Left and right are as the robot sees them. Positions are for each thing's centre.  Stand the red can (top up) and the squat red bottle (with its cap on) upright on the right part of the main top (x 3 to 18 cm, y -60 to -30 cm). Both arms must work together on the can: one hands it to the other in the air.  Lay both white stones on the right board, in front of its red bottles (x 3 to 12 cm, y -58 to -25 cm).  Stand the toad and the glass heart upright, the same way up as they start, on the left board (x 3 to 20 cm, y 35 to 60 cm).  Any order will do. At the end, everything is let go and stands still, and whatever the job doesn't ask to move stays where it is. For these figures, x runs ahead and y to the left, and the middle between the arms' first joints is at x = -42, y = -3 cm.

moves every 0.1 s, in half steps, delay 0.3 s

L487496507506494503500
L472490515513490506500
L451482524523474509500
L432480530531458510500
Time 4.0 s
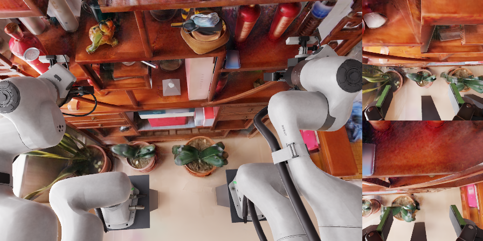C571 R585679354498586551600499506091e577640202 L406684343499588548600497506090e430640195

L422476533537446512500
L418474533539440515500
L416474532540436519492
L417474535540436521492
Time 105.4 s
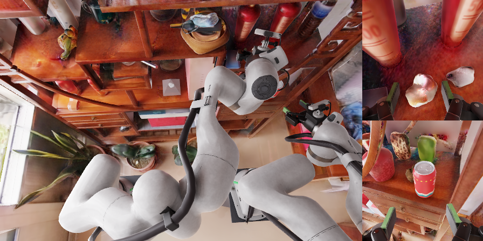C571 R625746354465547581592500540083e622662205 L571692388518562577597500477072e491649245

L482480425
L483472401500498500500
L461472389498500500500
L439476386498502500500
L397490395494506499500
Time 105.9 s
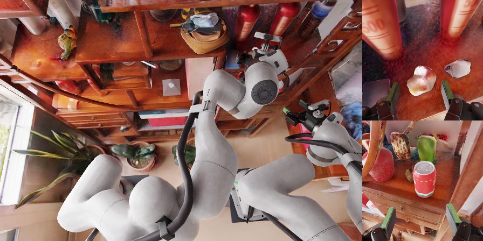C571 R625746354465547581592500540083e622662205 L570690381518562577597501476072e487647238

L364504402490510501500
L336516425488518503500
L321524443486524502500
L317532461486528500500
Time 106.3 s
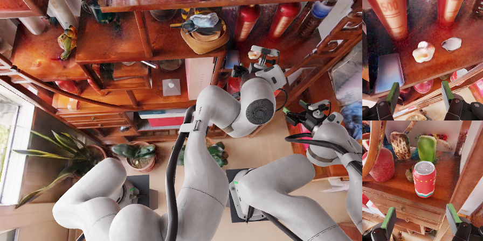C571 R625746354465547581592500540083e622662205 L559687364519564575597501475072e476641224

L318536469486532500500
L324536473486532498500
L330532476490532499500
L331524480492532499500
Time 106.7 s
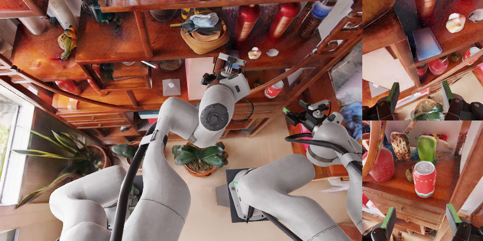C571 R625746354465547581592500540083e622662205 L531689357524570567593502464072e454629218

L331512482496532500500
L328502486498532500500
L327494484500534502500
L325488480500536502500
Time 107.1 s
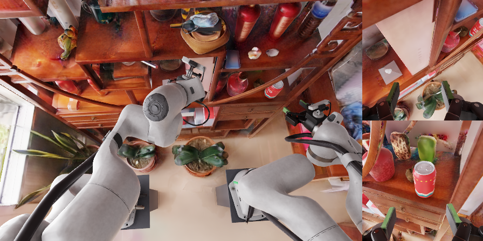C571 R625746354465547581592500540083e622662205 L503698354533577555586500449072e431621220

L325484478500538500500
L325486478502540498494
L325490478506542499494
L323500483511538495495
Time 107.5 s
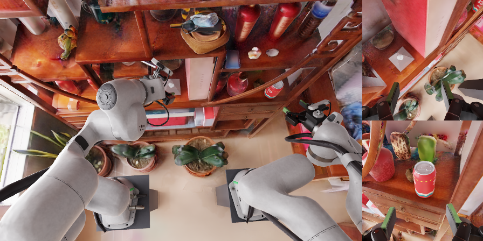C571 R625746354465547581592500540083e622662205 L476704352539581543575499434072e416621219

L320508487513534493500e478526465
L320522489516524488500e486518478
L322532491518516486500
L323546496520502482500
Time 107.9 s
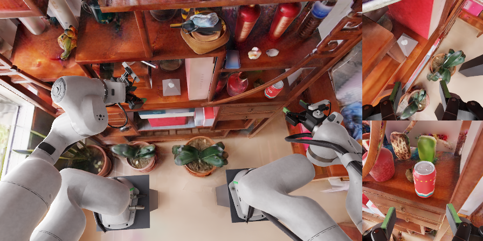C571 R625746354465547581592500540083e622662205 L450709349549581533559497419065e408625214

L327558498522492480500
L329570498523480478495
L329578500523470478495
L329582502525456479495
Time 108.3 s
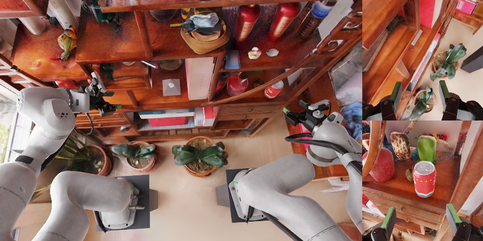C571 R625746354465547581592500540083e622662205 L425717347559573536554498416065e404626214

L330586504526446481500
L332590511526436483500
L333594517524430485500e386562495
L333594531524428487500e356608475
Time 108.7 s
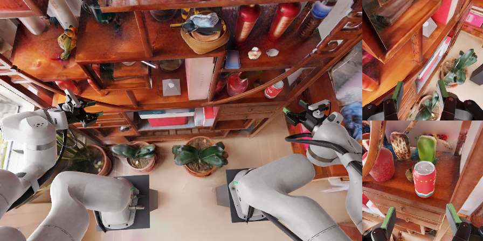C571 R625746354465547581592500540083e622662205 L402732344560560553568498426058e397627217

L334590545524428487500
L338584560526430487500
L345578569530432485500
L374562564528442485500
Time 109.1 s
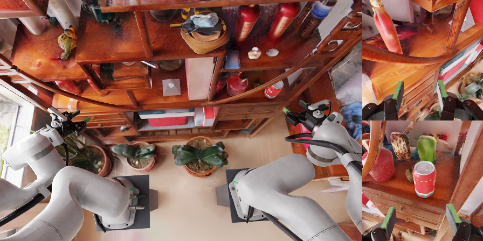C571 R625746354465547581592500540083e622662205 L379749344540552576588501453058e381638216

L401548559528450485500e434806406
L436526549524466487500e468736432
L457508537518476488500
L469498527513484491500
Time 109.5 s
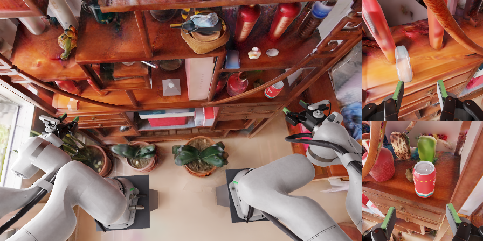C571 R625746354465547581592500540083e622662205 L360760349519545587597503477058e365663208

L472494515507486491500
L475496507503488492500
L475498505501490494500
L479498506501492494500
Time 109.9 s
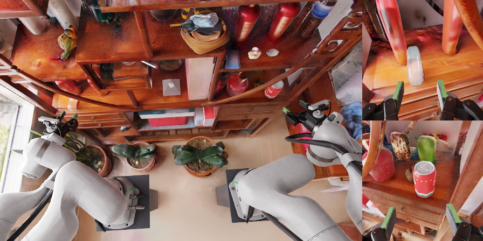C571 R625746354465547581592500540083e622662205 L358762353515538591599503483058e362682203

L487496505502494496500
L494498503
hold
hold
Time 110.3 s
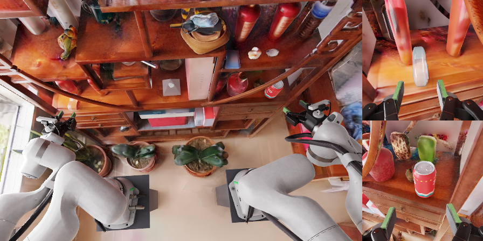C571 R625746354465547581592500540083e622662205 L355762353512538592599500487058e362685202

hold
L502502498
L502502498
L502502498
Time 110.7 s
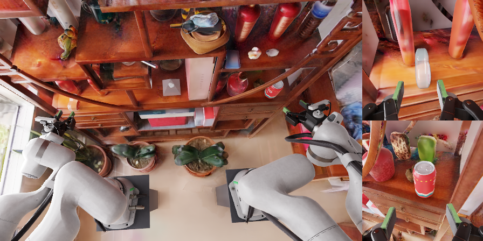C571 R625746354465547581592500540083e622662205 L354761354511537592599500488058e362687201

L502502498
L502502498
L502502498
L502502498
L502502498
L502502498
L502502498
L502502498
L502502498
hold
hold
L504500500
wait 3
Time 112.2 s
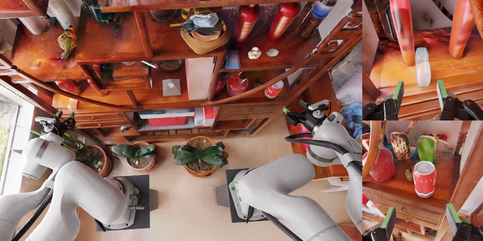C571 R625746354465547581592500540083e622662205 L354762353511537592599500488058e362686202

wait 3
L505508513500494500500
L509516527500488500500
L511522546500488500500
L511520564504490498500e482636530
